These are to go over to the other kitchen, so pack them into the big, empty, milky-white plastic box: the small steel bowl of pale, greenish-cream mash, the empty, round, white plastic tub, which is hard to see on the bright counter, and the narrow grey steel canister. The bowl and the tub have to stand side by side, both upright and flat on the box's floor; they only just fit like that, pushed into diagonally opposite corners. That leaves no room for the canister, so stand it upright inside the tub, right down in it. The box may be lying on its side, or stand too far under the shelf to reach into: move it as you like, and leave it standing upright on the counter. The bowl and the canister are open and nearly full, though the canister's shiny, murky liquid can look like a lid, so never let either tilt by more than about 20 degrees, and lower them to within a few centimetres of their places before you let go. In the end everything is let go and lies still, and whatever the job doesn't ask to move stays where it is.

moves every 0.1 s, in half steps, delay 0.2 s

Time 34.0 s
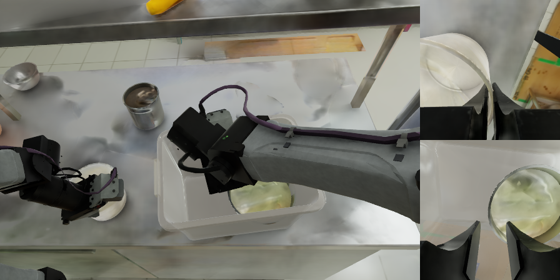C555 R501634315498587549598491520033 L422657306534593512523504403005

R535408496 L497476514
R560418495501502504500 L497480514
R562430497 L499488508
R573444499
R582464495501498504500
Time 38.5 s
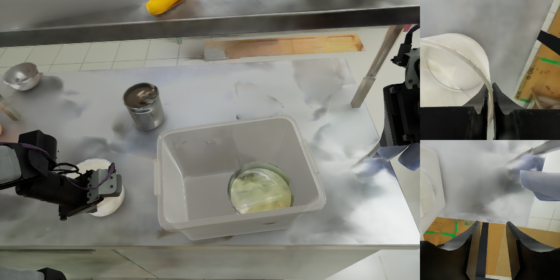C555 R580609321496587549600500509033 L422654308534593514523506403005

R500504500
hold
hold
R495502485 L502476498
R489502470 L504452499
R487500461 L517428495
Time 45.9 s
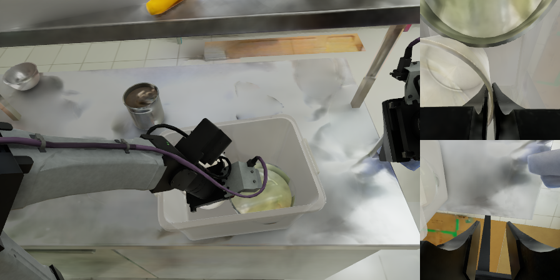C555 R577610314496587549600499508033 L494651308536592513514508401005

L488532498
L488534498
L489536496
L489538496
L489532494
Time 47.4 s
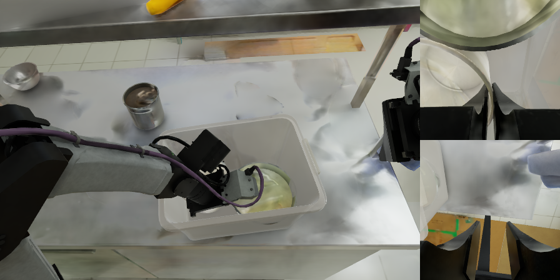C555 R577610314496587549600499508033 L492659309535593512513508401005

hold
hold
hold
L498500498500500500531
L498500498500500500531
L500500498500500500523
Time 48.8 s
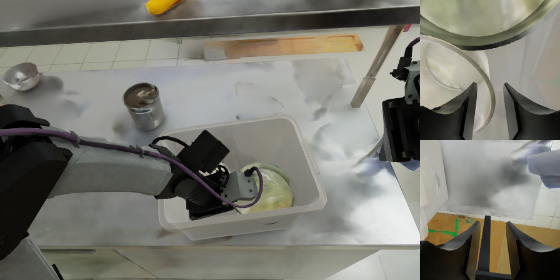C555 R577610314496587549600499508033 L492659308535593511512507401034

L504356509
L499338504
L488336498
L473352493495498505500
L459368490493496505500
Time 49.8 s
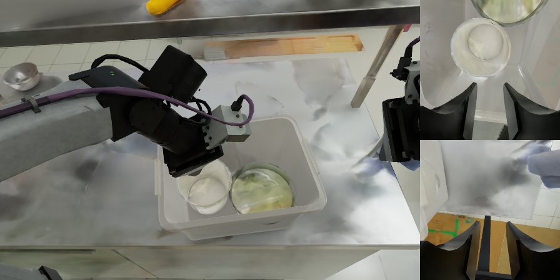C555 R577610314496587549600499508033 L487618316540590517522509403034

L440486530507482475500
L444480539511482474500
L449478546515482472500
L453480546515484472500
L454486551517482473506
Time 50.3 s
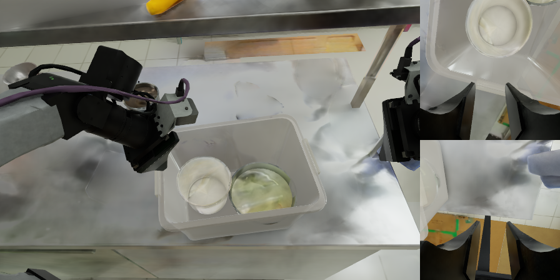C555 R577610314496587549600499508033 L469619322545586523541503409039

L455488557519482473506
L461488556519482475500
L470494566520482477500
L476504573520480479500
L478516575518478479500
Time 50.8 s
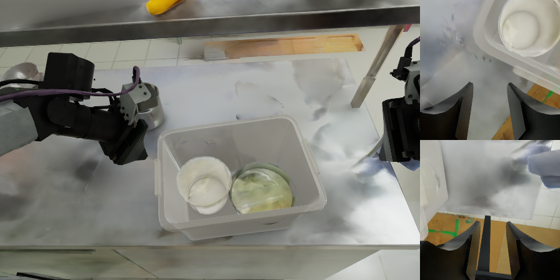C555 R577610314496587549600499508033 L457621331551578536556501417044

L481526582514474480500
L484526589514474480500
L488522597515472482500
L492510576513478486500
L494504578512478488500
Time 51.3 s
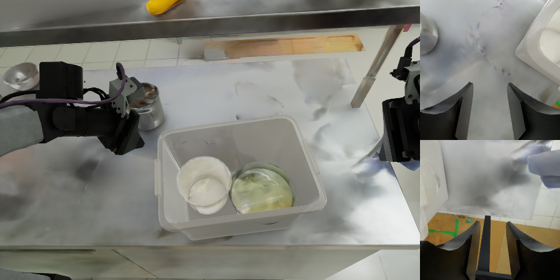C555 R577610314496587549600499508033 L451627342551571548567502426044

L490504588512476490500
L485510603512470492500
L483496590511474494500
L482482600515472497500
L480478608514472499500
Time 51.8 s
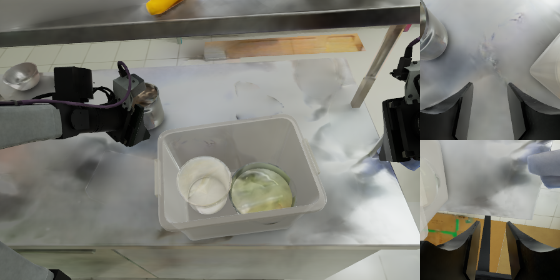C555 R577610314496587549600499508033 L450635354550567554575498433044

L478484618513470498500
L481490594508474499500
L481490580508474499500
L483486572508476501500
L487486573508478501500
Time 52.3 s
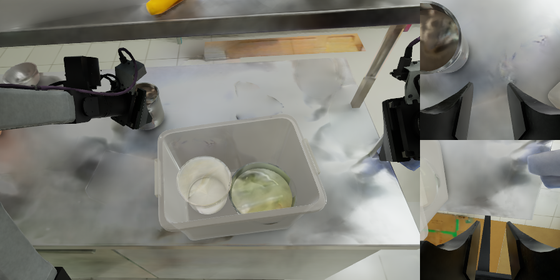C555 R577610314496587549600499508033 L448637370544565562582498443044

L488486567506480501500
L492486557506482499500
L493488550506484499500
L494490544506486501500
L494488544506488501500
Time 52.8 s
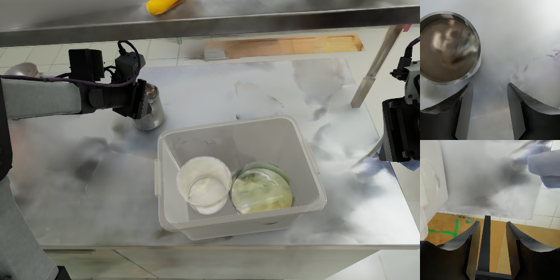C555 R577610314496587549600499508033 L447638378539565566587499450044

L496486546506488501500
L496486546506488501500
L497488536504488501500
L497492528504490501500
L498490522502490500500
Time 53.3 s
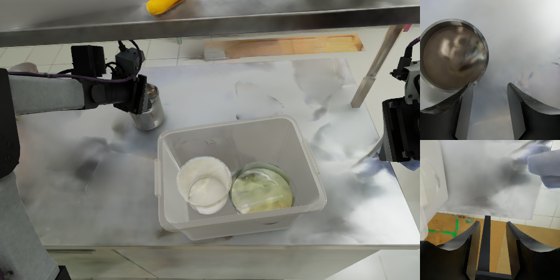C555 R577610314496587549600499508033 L446638382537564567588499453044

L498490522504492501500
L498490522504492501500
L498492520504492501500
L499492518502494500500
L500492512
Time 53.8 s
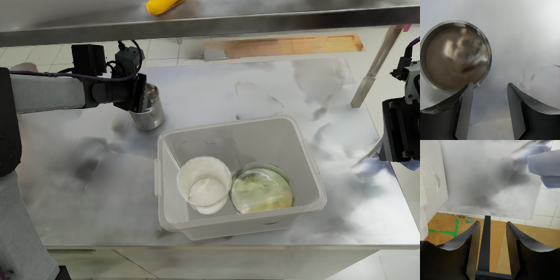C555 R577610314496587549600499508033 L445638384535564568589500455044

L503494507
hold
L505502497
L505502497
hold
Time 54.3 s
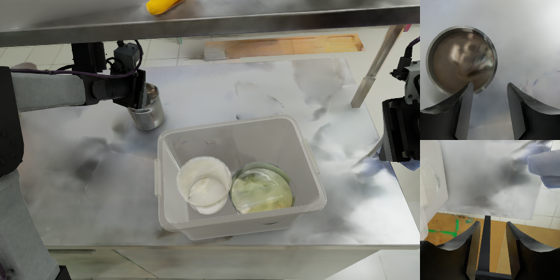C555 R577610314496587549600499508033 L445636386533563570590500457044

hold
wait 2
L508518510489500506500
L515534519475500512500
L519546528475500512500
L515554517478498510500
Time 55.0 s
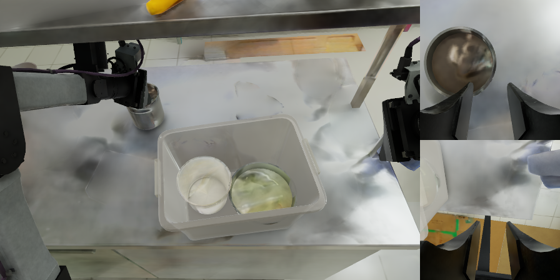C555 R577610314496587549600499508033 L446637388533565569590500457044

L504556501482498509500
L500548500487498506494
L499534506493498505494
L502522511
L504516511
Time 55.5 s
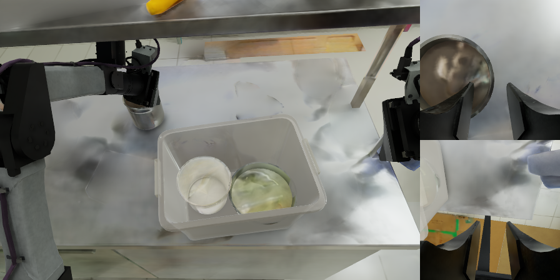C555 R577610314496587549600499508033 L449646392530572562590500457041

L504514511
L502516511498500500495
L502518513498498500495
L502514511
L501510506500498500492
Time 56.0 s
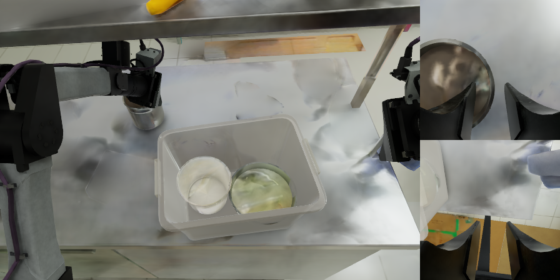C555 R577610314496587549600499508033 L450649394529573562590501457036

L501504504500500500492
L499502504500500500495
L499502504
L499500504
hold
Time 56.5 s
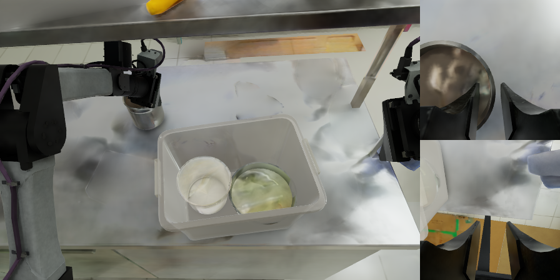C555 R577610314496587549600499508033 L450650395529573561590500457027

L500502502500500500474
L500502500500500500474
L500502500500500500488
hold
hold
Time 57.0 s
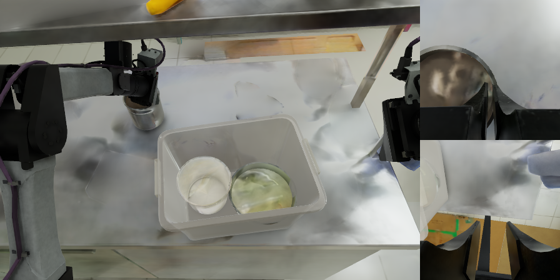C555 R577610314496587549600499508033 L451650395529573562590500457006

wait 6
L498492498
L497484495
L498476489
L497468483
L496462475
L496456467
L496456469
L496456477
L496454487
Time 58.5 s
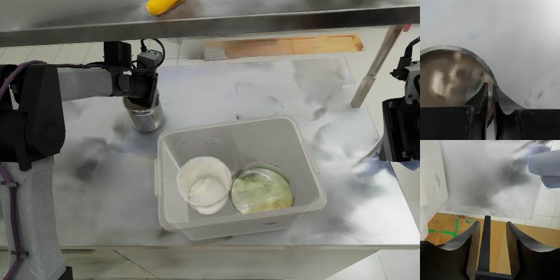C555 R577610314496587549600499508033 L450650393529574561590500457006

L498456487
L498454487
L498456487
L497456493
L499456504506500501496
L499458514510500500496
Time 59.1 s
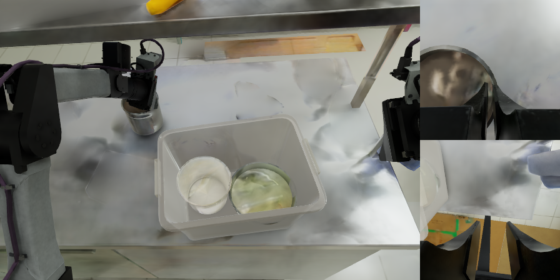C555 R577610314496587549600499508033 L450650390529576558590499457006

L501462518512500500496
L503470519512500500496
L501480516508500499496
L501490514506500499496
L501494514506500499496
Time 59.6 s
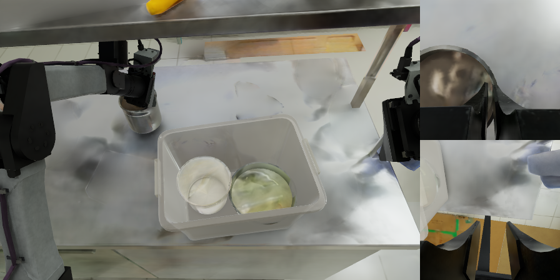C555 R577610314496587549600499508033 L450646389529575559590499457006

L502494513
L502494513
L501496508
L501498506
hold
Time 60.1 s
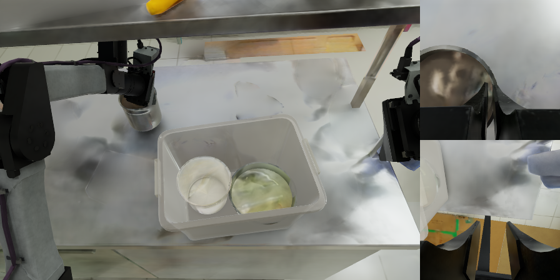C555 R577610314496587549600499508033 L450645390529574561590500457006

hold
hold
L501496474500502500496
L500490443500504500496
L500488423
L499482408498506502496
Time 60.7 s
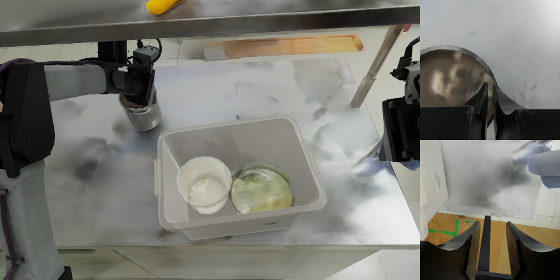C555 R577610314496587549600499508033 L450644389529573561590500457006

L502478413502508502496
L503482415502510502496
L504486409500512502496
L507488408500512502496
L509490408498514500496
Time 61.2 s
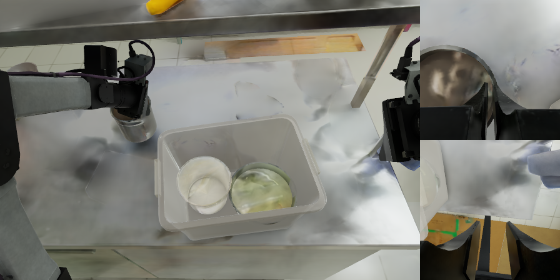C555 R577610314496587549600499508033 L449639374529573561590501456006

L511484406496514499496
L511480406496516499496
L513482405494516499496
L514476389490518498496
L514470377486520499496
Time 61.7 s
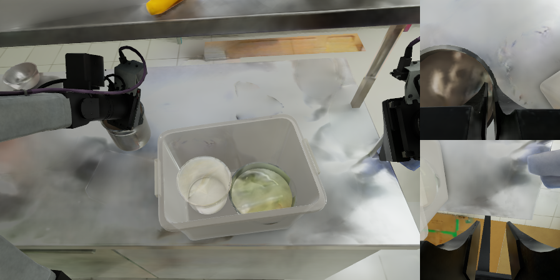C555 R577610314496587549600499508033 L448631360530571564589504454006

L516460367484522499496
L518454367482524499496
L521454372480526500496
L523458374475526502496
L530452381473526501496
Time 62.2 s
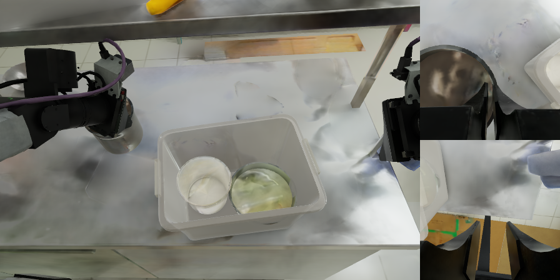C555 R577610314496587549600499508033 L449614344534567565585506448006

L538434395478526500496
L555426408482528499496
L569432413482528499496
L581464423480526500496
L581494434477520502496
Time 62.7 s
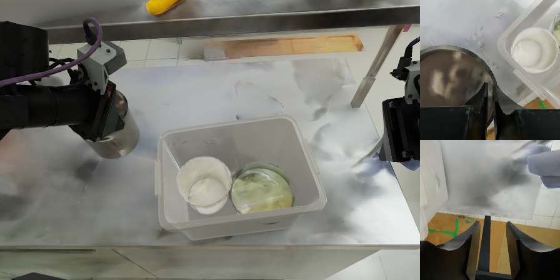C555 R577610314496587549600499508033 L454598330540569560580506440006

L569512447477514504496
L566520461479508504496
L568522474483506505496
L571528480485506505496
L576530485487506506496
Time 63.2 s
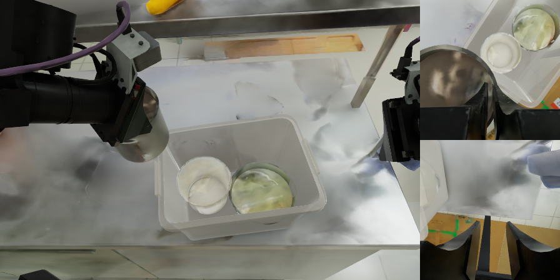C555 R577610314496587549600499508033 L473588319553569549566503425006

L576526494489504504496
L575520500493504503496
L554516506
L546514506496498501496
L539516507495498503496
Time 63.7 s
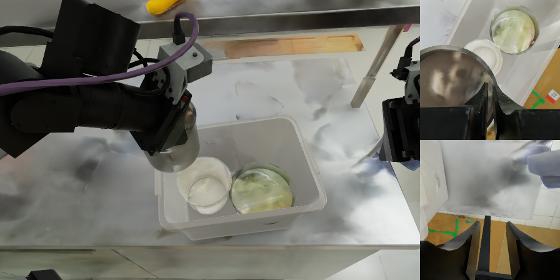C555 R577610314496587549600499508033 L488591314556572541558501419006

L542518506
L540520505495500503496
L532522504
L528520505495500503496
L525520507
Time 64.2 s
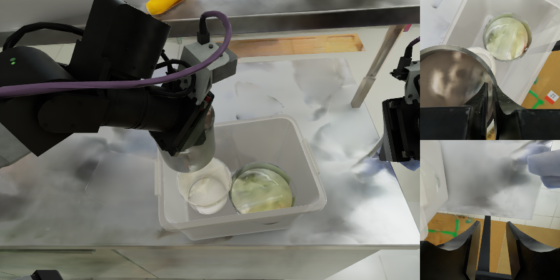C555 R577610314496587549600499508033 L495591313557572540557501418006

L527518507
L527520507497500504496
L524520504
L517520507495498505496
L513520508495498505496
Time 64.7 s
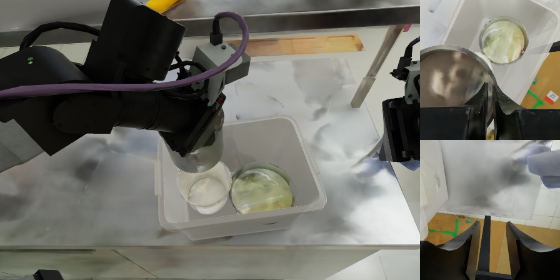C555 R577610314496587549600499508033 L499591313558572539555501417006

L509520508495498505496
L507522505495498505496
L505522505495498505496
L505522505495498505496
L506520503495498505496
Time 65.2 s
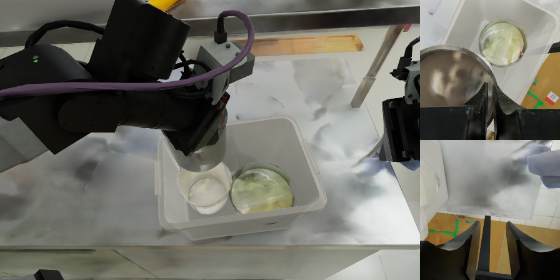C555 R577610314496587549600499508033 L500590313558572539555501417006

L504512503
L502504500
hold
hold
hold
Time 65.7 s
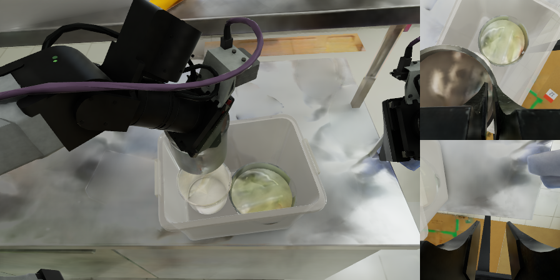C555 R577610314496587549600499508033 L501593314556574538556500417006

hold
L496530501
L495560503
L493572505
L487588504
L491584506
L494570509
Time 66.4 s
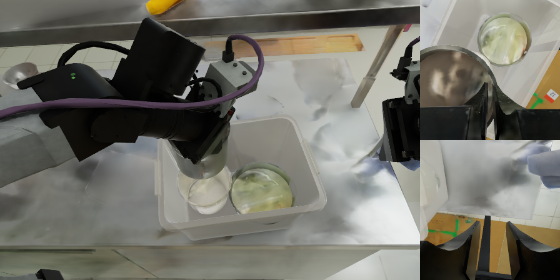C555 R577610314496587549600499508033 L501600314555575537556500417006

L492566511
L492558513503500494496
L492558511
L491552506
L491546504
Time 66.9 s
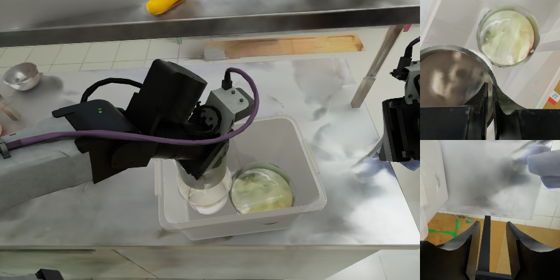C555 R577610314496587549600499508033 L500613314555574538557500418006

L491544502
L490544500
L486546497
L486544497
L486544497
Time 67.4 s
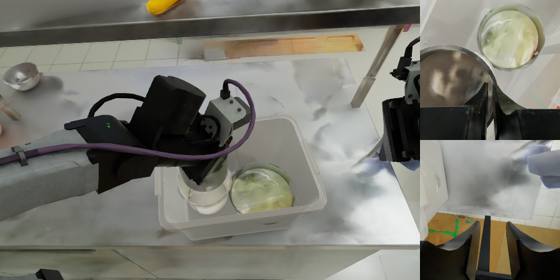C555 R577610314496587549600499508033 L500617315556573540557501418006

L487544496
L487540496
L485534495
L487530496
L485528495
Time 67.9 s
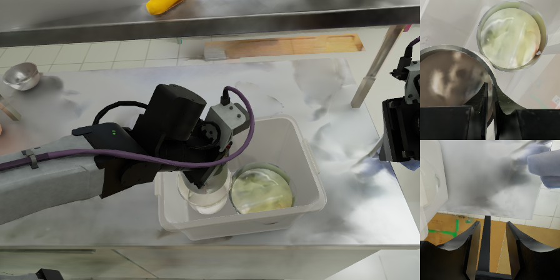C555 R577610314496587549600499508033 L500620315556572540557501418006

L485528495495502503496
L483530495495502503496
L487526494495504503496
L493514493497504504496
L501504496
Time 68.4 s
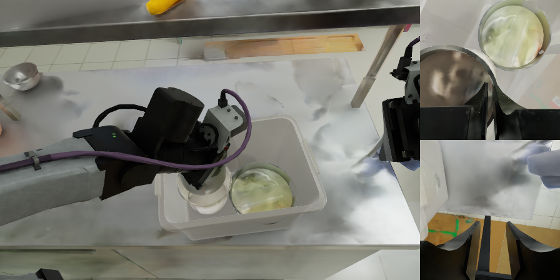C555 R577610314496587549600499508033 L499623315555573540558500418006

L502498498
L502498498
hold
hold
hold
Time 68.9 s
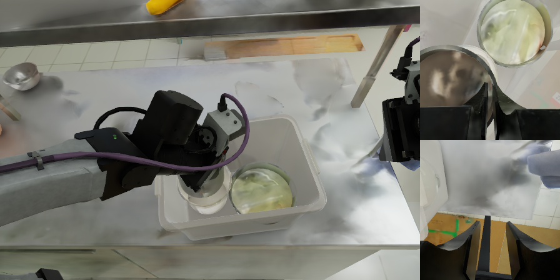C555 R577610314496587549600499508033 L498624314555574538556500417006

L504512501
L508524501
L508538499
L505546497
L501550494
L503546494
L505546497
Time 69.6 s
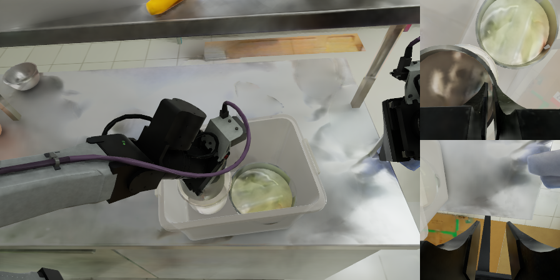C555 R577610314496587549600499508033 L498630315555575537556500417006

L505546497
L505546495
L505544495
L505532497
L505528497
